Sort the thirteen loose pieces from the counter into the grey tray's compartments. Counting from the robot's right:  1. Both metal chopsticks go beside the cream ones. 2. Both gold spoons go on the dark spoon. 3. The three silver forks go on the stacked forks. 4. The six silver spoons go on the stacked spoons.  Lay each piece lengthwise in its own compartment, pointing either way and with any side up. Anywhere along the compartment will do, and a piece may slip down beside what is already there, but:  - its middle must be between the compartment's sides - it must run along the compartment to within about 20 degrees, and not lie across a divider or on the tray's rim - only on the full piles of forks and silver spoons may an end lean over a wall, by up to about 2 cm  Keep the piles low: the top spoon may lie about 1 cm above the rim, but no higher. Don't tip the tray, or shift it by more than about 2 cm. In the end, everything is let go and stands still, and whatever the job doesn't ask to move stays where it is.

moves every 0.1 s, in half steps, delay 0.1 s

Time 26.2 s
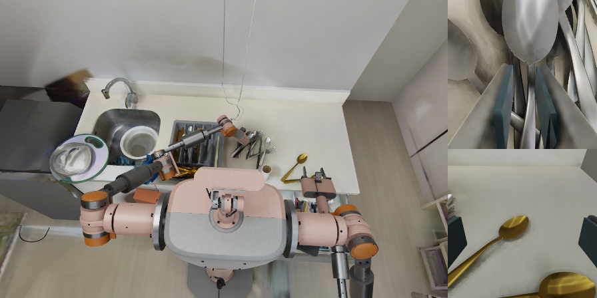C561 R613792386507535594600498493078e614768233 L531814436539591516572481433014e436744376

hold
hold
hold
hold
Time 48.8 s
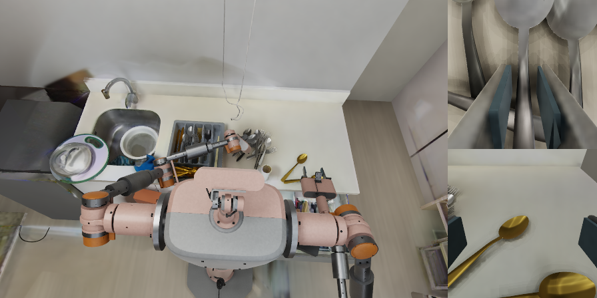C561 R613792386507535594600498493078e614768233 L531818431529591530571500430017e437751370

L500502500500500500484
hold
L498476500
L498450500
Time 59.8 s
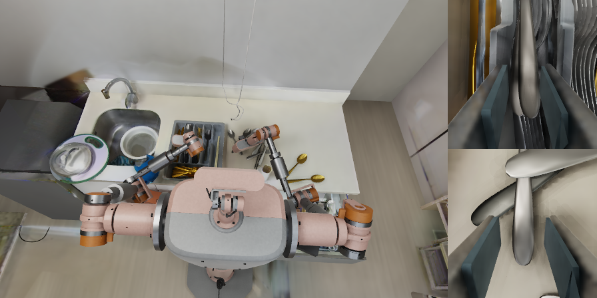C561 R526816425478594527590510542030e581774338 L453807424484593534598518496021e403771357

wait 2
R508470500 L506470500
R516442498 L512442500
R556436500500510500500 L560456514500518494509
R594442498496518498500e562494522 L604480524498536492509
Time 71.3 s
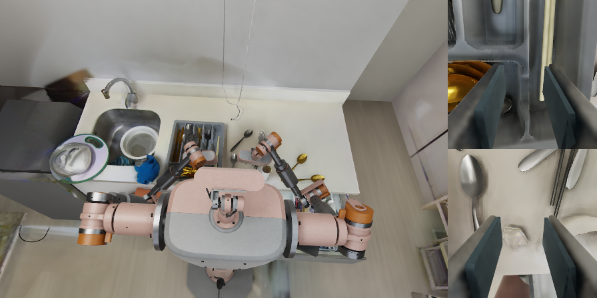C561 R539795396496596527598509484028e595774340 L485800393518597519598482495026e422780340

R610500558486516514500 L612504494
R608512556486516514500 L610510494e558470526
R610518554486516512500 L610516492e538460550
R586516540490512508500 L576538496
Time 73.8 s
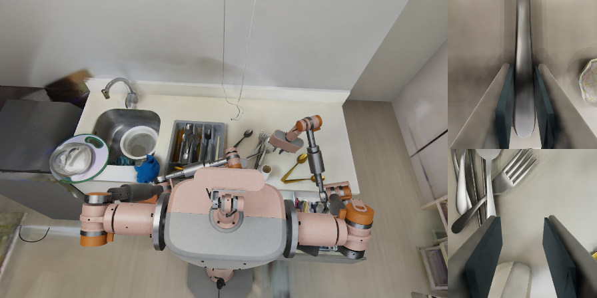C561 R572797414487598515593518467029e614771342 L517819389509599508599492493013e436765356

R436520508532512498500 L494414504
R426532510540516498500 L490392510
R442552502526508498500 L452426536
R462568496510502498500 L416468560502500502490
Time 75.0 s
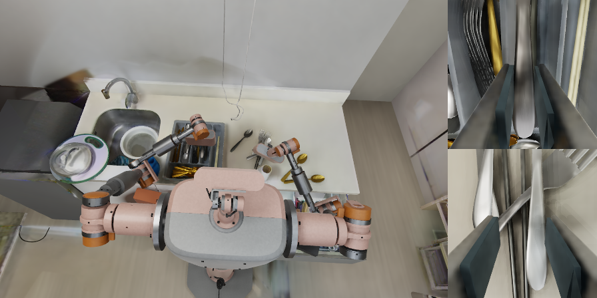C561 R555815416491591540589526463031e608781326 L474798418504600508600497492013e408757371

L402498564502498504490
L412502560502498504490
L444524536
L478544514
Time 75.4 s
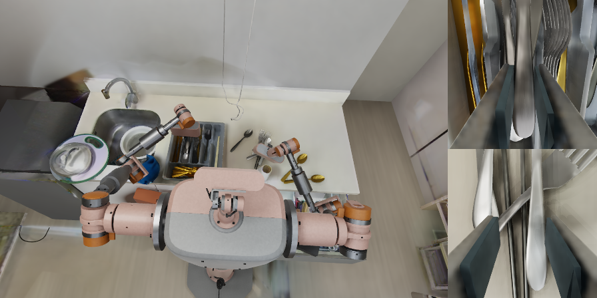C561 R555815416491591540589526463031e608781326 L455798430501600509600499492013e397754374

L496532502e504516488
L498512500e508510494
hold
hold
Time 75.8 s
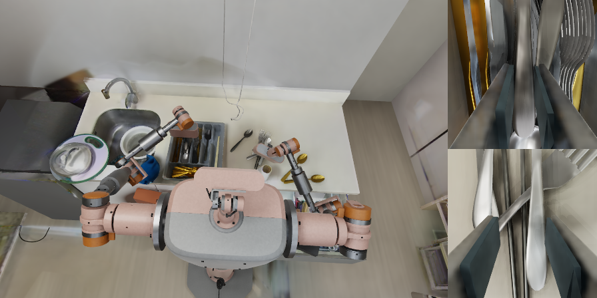C561 R555815416491591540589526463031e608781327 L454804431502600509600499493013e395756372

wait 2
R500504494482496502496 L500510500498502500490
R502506488466492502500 L500522500498506500490
R504506492464492504500 L498516500500504500514
R502508496466492504500 L498506500500500500505
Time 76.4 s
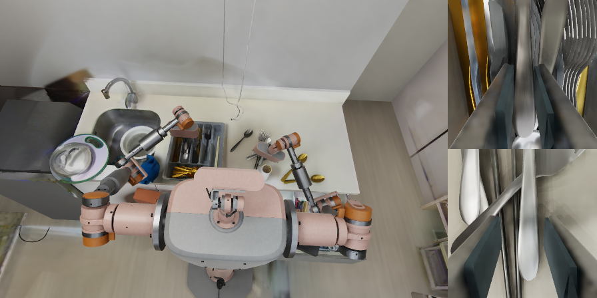C561 R556817413489596526590521463028e607779332 L454805432502600509600499490016e396756372

R500514498482498502500
R498520500
R498514498500500500472
R500504498500500500472
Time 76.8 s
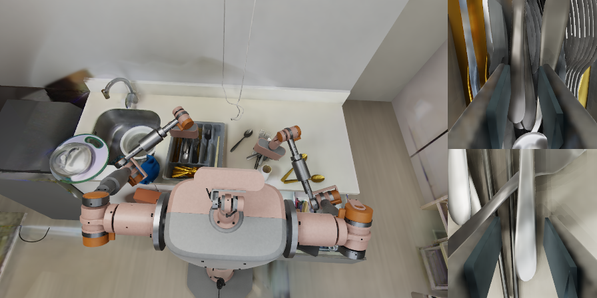C561 R556818414487598515591518463021e605776337 L454806431502600508600499490018e395756372

R500500500500500500487
R500500500500500500487
R500500500500500500487
hold
R498472500 L500474498
R498444498 L500448498
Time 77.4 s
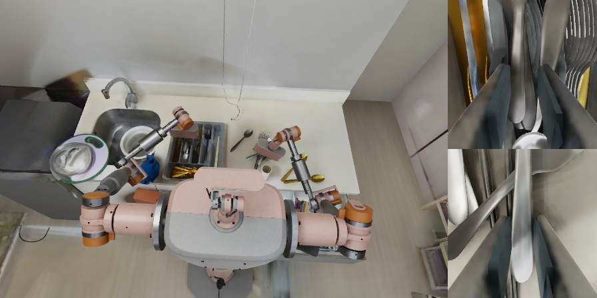C561 R556819413487598515591517463014e605776337 L454806431501600508600499490018e395756371

R460444474498490496490 L510456460504500494508
R424454454498482492490 L520472420508498488508
R402474442498476490490 L524490396508500486500
R396492438498474488490 L524500392508498486500
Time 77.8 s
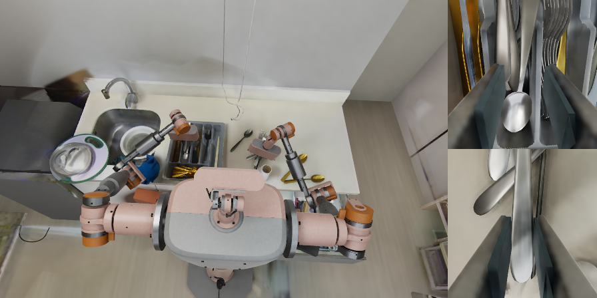C561 R546809406490599512594513470014e599774341 L457798421507599512599494492026e393760367

R394500434498476486490 L524504390508498486500
R394502434498476488490 L522506394508500486500e494562420
R406512440496476490490 L518504418506500490500e502550434
R418522448496480490490 L514504440504498492500
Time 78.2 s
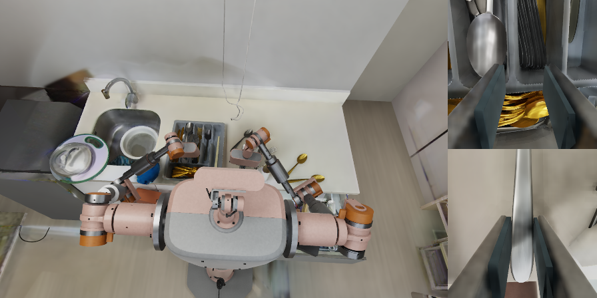C561 R525809393497600509599504487014e585773341 L461798400516597518599485493026e389771354

R452536468498490494490 L508502470
R482548486e510504498 L500500490
R498542496e522502506
R502532500 Le514508490
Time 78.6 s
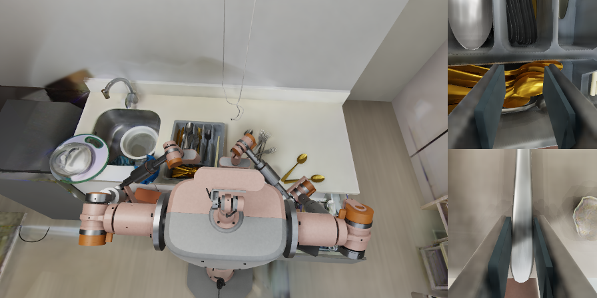C561 R516816387500600508600501493014e580773340 L462799394519596520598482493026e390775348

R502516500500498500514 Le516510488
R500506500500500500512
hold
Re508496510
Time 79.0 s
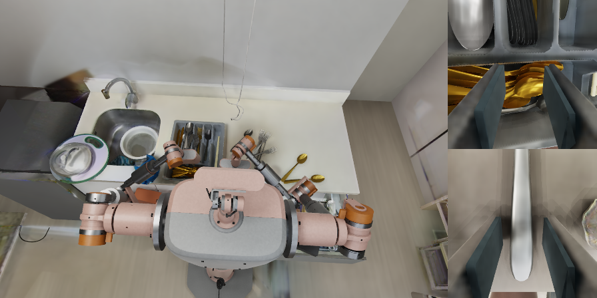C561 R517819387500600508600501494027e582773340 L462798394519596520598482493026e391776347

Re508496510
hold
hold
hold
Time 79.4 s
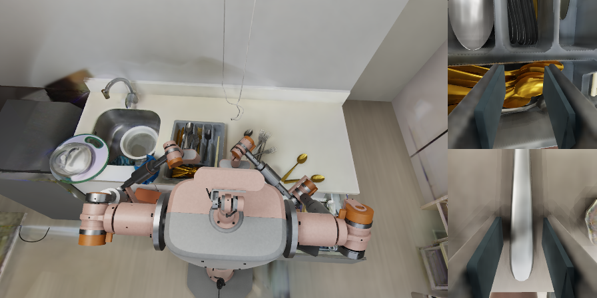C561 R516820387500600508600500494027e583773341 L462799394519596520598482494026e391776347

hold
R506470498
R510442498
R532418504502506500500 L524502500
R554404508504512498500 L548502498
R572404510506518498500 L580504494e580508502
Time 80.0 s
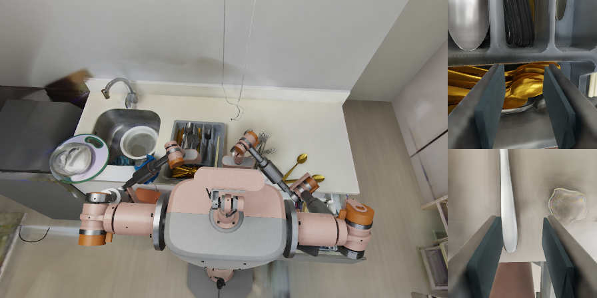C561 R522807387501600508600499491027e584771345 L465799394518596520598483494026e395776347

R580408512506520500500e544476536 L602504492e598506502
R596434514506524498500e560484526 L614504490
R610458516508528496500 L614506490
R618480514508530496500 L616504492
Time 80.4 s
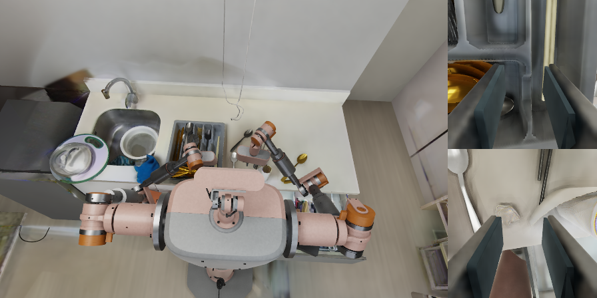C561 R540791390505599512597499475027e594767350 L485800392518596519598483494026e412776348

R624494512508532496500 L614504492
R626500512508532496500 L610508492
R626500512508532496500 L610514492
R622514512506532498500 L578540494
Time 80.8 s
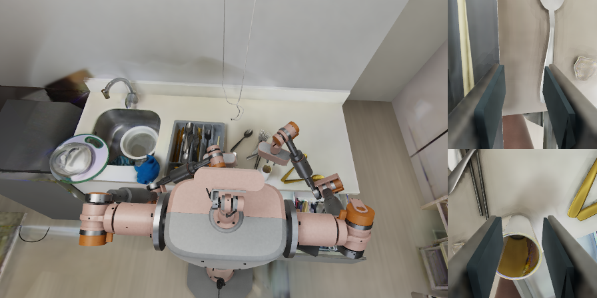C561 R565789393510598516588498453027e609769346 L508802391518596519598483494026e429773350

R620530512506530498500 L548562496
R610550510506530496500 L518562498
R604566506506530496500e552526428 L502556498
R572576504504518498500e532528430 L498532498
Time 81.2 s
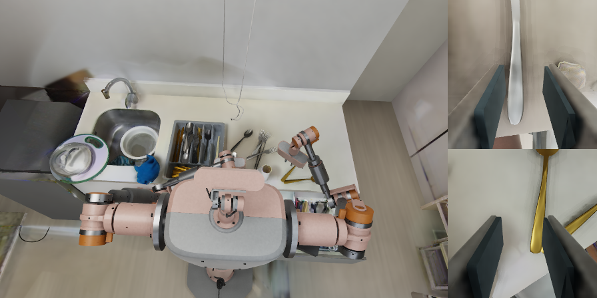C561 R588796396516597518575500434027e624772337 L518812391519596520598482494026e434772348

R544580500500510498500 L498512498
R520574496
R506564496
R500536496
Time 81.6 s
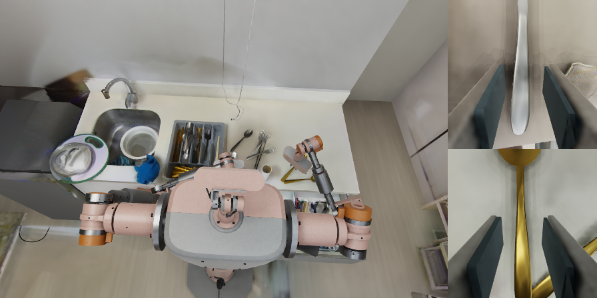C561 R596811396518597519571501429027e628777326 L517815391518596519598483494026e433773347

R500510498
hold
hold
hold
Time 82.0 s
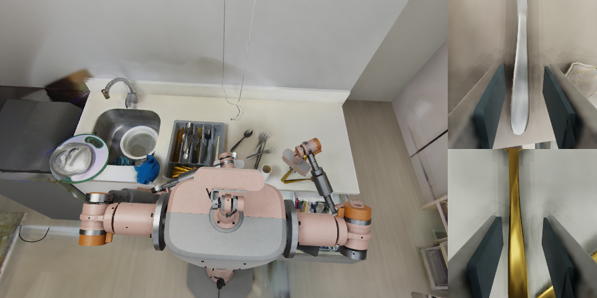C561 R597815395518597517571499429027e628778324 L517815391518596519598483494026e433773348

hold
L500510500494502506500
L500522500486502514500
L500526500484500516500
L498526502486502516500
L498514504492502510474
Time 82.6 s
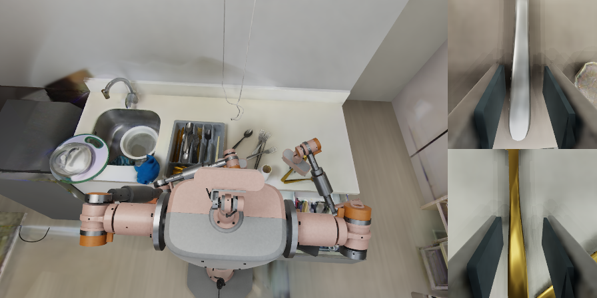C561 R597815395518597517571499429027e628778324 L517819390510599510599490494026e436768353

L500502506498500502474
L500500500500500500489
L500500500500500500489
L500502500500500500489
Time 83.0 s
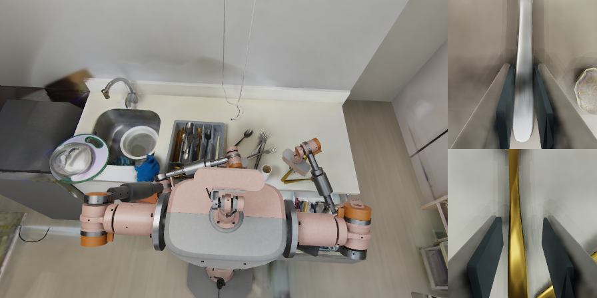C561 R597815395518597517571499429027e628778324 L518820391508599509599492493012e436764357

hold
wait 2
L500470500
L500438500
L494412506500508500490
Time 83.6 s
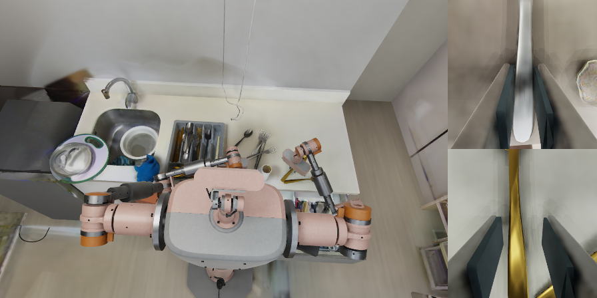C561 R597815395518597517571499429027e628778324 L517817390508599508600493494012e436763359

L486396514500518500490
L464430528498558500490
L444470542498594500490
L428490552498598502490
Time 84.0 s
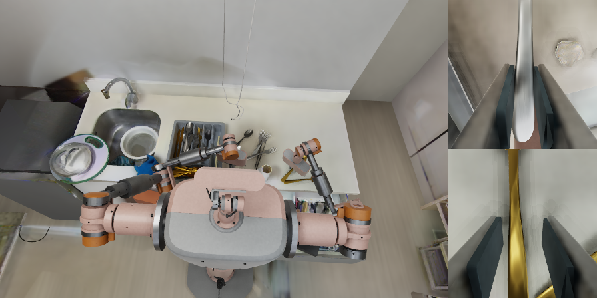C561 R597815395518597517571499429027e628778324 L512801393510599504591493460012e433756367

L424494554498598502490e438472540
L424492554498600502490e450474530
L428492552496598502490
L426492552496598502490
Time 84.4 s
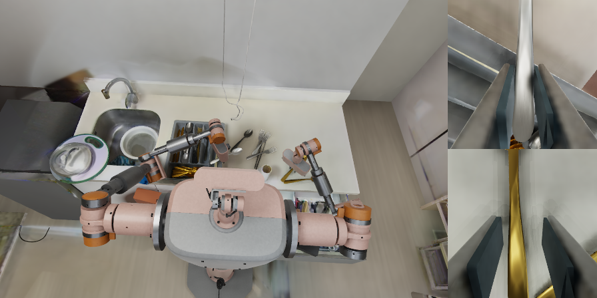C561 R597815395518597517571499429027e628778324 L498799403508599494535492407012e420750376

L424492552498598504490e470468524
L424492552500598504490e478478514
L428494550500596504490
L428494552502598504490
